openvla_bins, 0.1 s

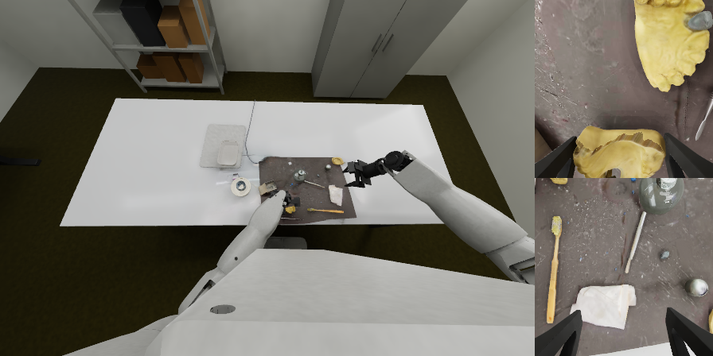R 367 2 781, -51 29 81, 3 -93 36, 64. L 48 137 868, -3 28 96, 2 96 -27, 64. Base. Head 0 69. Camera 894, 0 -35 -94

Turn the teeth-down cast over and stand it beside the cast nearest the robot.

128 129 128 128 128 127 184 128 128 129 128 129 128 67 128 128 128 128 128
